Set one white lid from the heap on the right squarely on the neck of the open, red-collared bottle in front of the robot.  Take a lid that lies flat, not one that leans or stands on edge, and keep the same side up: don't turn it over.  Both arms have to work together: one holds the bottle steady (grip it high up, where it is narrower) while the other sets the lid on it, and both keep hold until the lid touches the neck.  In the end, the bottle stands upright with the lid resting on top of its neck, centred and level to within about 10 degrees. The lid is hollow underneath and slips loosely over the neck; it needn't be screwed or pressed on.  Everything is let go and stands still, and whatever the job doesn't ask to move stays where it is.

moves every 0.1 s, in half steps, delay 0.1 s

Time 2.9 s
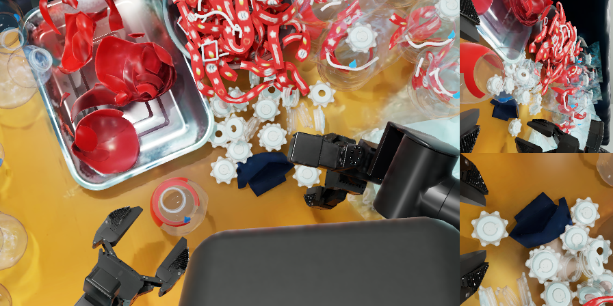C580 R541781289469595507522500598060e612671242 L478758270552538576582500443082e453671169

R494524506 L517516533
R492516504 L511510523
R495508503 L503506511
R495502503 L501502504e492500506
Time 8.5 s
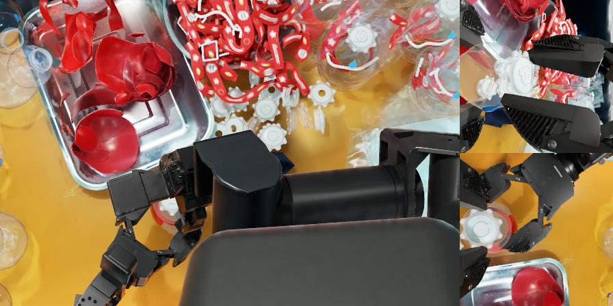C580 R479746273470595491470500595049e571672267 L482761277552537577583500444067e452674176

hold
R500500500500500500522 L500500500500500500516
R500500500500500500522 L500500500500500500516
R500500500500500500520 L500498500500500500514
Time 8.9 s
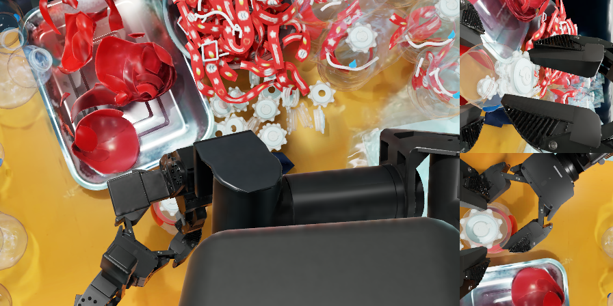C580 R479746273470595491470500595054e571672267 L482761277552538577583500444072e452674176

R500500500500500500511 L500498500500500500507
hold
hold
hold
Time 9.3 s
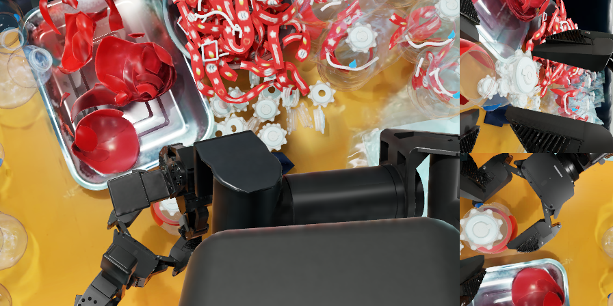C580 R479746273471595491470500595071e572672267 L482761277552538576583500444083e452673175

hold
R509480503499500504500 L487490483
R517462506497500508500 L475482467
R545450517497502509500 L457474439
R565444521496500511500 L447464424
R562456523498500512500 L452470429
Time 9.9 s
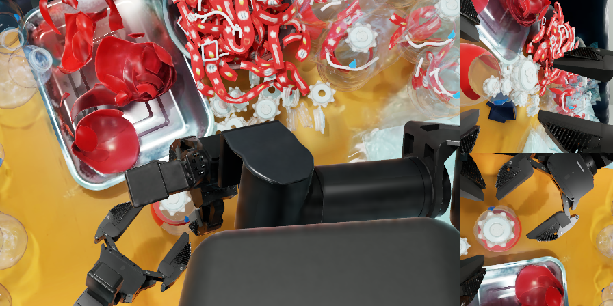C580 R486739275466593489470500595071e580672268 L476756269552537577583500444083e448670168

R546464515499500510500 L465478446
R524482504 L484486473
R506492502 L492496491
hold
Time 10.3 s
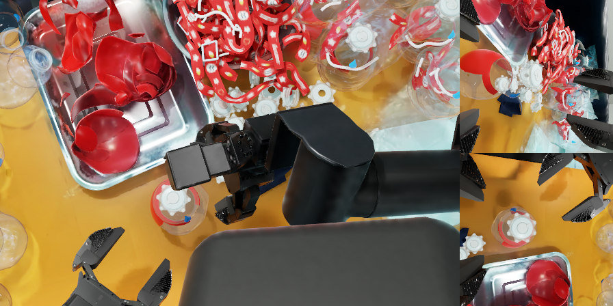C580 R494733278461591488470499595071e592670269 L470753259552538576583500444083e444664161

hold
hold
hold
hold
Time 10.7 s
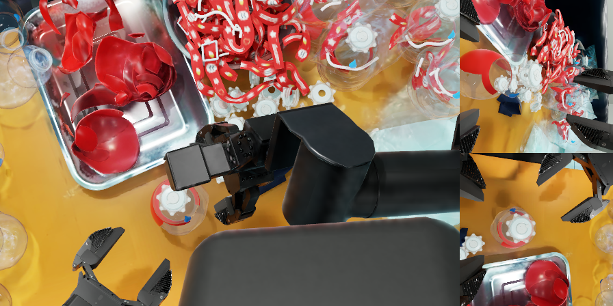C580 R493733278461591488470500595071e592670269 L470753259552538576583500444083e444664161

hold
hold
hold
hold
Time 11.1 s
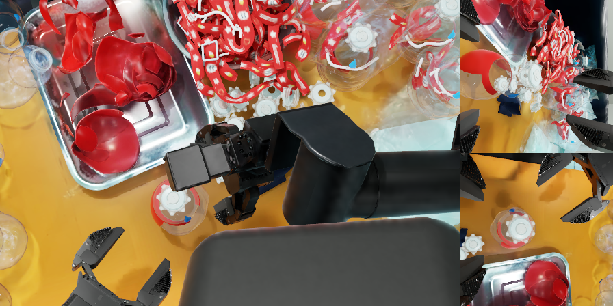C580 R493733277461591488470500595071e592670269 L470752259552538576583500444083e444664161

hold
hold
hold
hold
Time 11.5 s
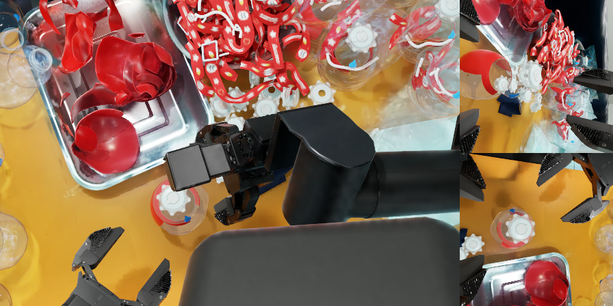C580 R493733277461591488470500595071e592670269 L470752259552538576583500444083e444664161

done
